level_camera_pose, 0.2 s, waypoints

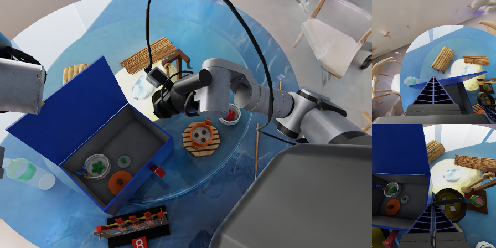R -93 641 398, -60 72 33, 55 8 83, 5. L -373 431 319, -47 69 54, 75 0 66, 0. Camera 825, 0 89 46, 100 0 0
R477660349440572533555508583005 L407608330453569554575500566000

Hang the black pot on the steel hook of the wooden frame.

R489665360446574541563504577000
